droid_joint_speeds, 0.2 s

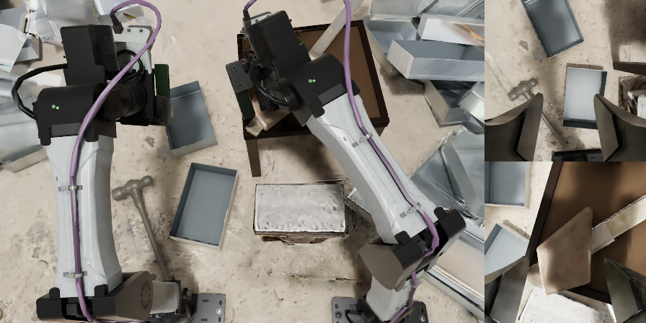R joints 33 106 121 -61 6 7, 393 16 304, 63 28 -72, 39 -92 0, 86. L joints 5 88 110 -72 7 8, 343 231 338, 65 -7 -75, -10 -100 0, 58. Camera -9 -3 884, 40 10 -91, 4 -99 -10

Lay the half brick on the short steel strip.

[-0.07, 0.12, 0.63, -0.45, -0.03, -0.05, 0.01, 0.00, 0.00, 0.00, 0.00, 0.00, 0.00, 0.33]
